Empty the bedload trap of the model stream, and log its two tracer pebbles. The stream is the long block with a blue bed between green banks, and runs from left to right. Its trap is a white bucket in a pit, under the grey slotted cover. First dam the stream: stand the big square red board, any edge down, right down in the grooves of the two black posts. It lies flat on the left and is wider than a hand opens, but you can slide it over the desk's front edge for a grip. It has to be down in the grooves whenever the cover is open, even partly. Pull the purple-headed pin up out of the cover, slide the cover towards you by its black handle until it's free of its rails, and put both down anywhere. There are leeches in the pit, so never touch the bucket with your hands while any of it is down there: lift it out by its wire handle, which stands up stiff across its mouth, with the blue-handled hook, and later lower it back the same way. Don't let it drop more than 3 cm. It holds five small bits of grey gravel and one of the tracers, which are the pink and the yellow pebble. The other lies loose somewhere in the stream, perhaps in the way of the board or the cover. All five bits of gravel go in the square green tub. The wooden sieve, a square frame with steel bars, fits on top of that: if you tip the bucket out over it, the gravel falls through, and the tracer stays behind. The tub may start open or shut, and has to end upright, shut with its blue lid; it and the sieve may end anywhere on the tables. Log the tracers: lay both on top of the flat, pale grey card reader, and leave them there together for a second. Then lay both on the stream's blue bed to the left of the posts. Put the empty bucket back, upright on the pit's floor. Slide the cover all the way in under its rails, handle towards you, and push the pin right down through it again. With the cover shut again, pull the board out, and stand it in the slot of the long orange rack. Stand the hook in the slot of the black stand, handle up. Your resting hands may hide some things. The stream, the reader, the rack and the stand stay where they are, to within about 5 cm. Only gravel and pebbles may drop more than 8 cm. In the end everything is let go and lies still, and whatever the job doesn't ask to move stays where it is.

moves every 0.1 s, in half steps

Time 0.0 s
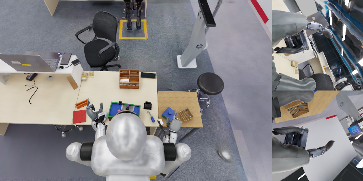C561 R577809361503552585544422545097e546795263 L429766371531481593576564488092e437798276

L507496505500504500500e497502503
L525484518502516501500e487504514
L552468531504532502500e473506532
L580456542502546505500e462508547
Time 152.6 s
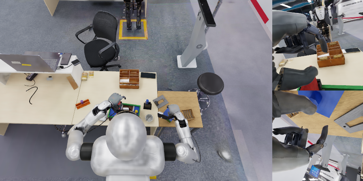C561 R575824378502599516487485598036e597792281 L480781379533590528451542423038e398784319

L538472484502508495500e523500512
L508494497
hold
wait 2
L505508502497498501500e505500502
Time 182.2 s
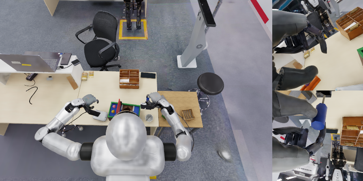C561 R528798391477596518465475590023e586789307 L420793377500599513435509425035e360756306

R449538447499536508490e405560413
R463536436494546513490e387556389
R487532431490554513490e383540379
R511530430486556511490e390520382
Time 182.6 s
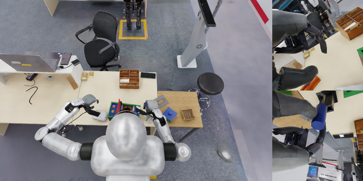C561 R525804380481595523501476597023e567799288 L420793377500599513435509425035e360756306

R522526440486550507490e409504403
R517520457487532505490e440496437
R504510480494512504490e474496474
R501502494
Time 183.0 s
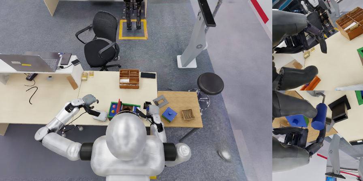C561 R529807373483596521520483596023e556799276 L420793377500599513435509425035e360756306

hold
hold
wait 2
R498508499499496502490
R499516497499490502490
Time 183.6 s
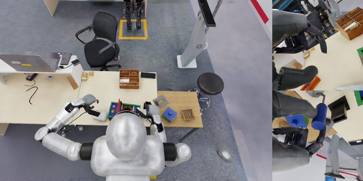C561 R528808373481596520518483597023e556799276 L420793377500599513435509425035e360756306

R502524496498494499490
R503526499
R500528500
R501526498
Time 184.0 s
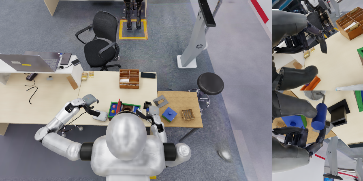C561 R528813373482596520517483597023e558799275 L420793377500599513435509425035e360756306

R501524498
R501522498
R505514493e519502497
R509506489e521502492
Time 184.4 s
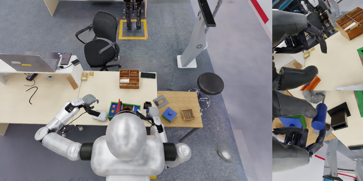C561 R529816372481596519517484597023e560799274 L420793377500599513435509425035e360756306

R514502489
R513502486
R513502486
R511502485
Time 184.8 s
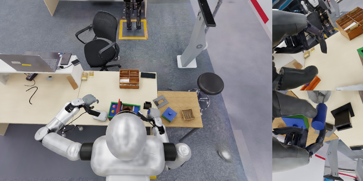C561 R531816369482596520517483597023e563799272 L420793377500599513435509425035e360756306

R506494492
R503488497
R502486501
R502486501
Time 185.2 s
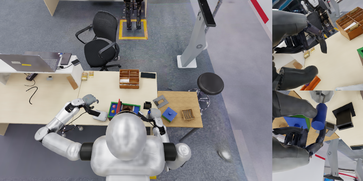C561 R532814368482596519516484597023e563799271 L420793377500599513435509425035e360756306

R501484503
R501482503
R499470502
R498460504
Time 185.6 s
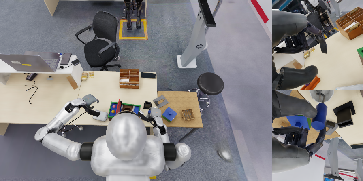C561 R532810368482597519516484597023e562799272 L420793377500599513435509425035e360756306

R500436504507500505490
R500416504512500507490
R500406504513502506490e466498513
R498406504513502506490e459496519
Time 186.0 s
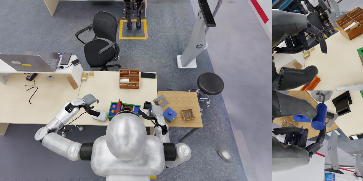C561 R532794368480595525517479596023e558799274 L420793377500599513435509425035e360756306

R497404503514502508490
R498406504514502508490
R498442504509500504490
R498478504
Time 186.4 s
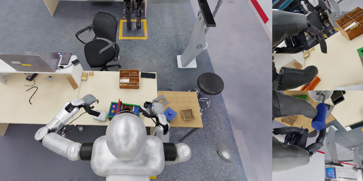C561 R532780368476592531519473594023e553798279 L420793377500599513435509425035e360756306

hold
hold
hold
hold
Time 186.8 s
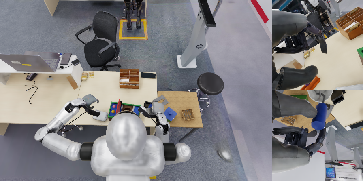C561 R532780368476592531519473594023e553798280 L420793377500599513435509425035e360756306

hold
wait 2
R485498504501494503490e501500507
R447492516505480504490e507500529
R397484525507460503490e516498559
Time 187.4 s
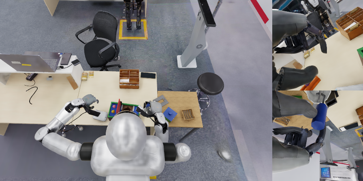C561 R523779370471591530509472596023e554798284 L420793377500599513435509425035e360756306

R364480526508444501490e522492588
R351482520509436500490e527484608
R357494512505434493490e532472617
R379508508502438486490e532460621
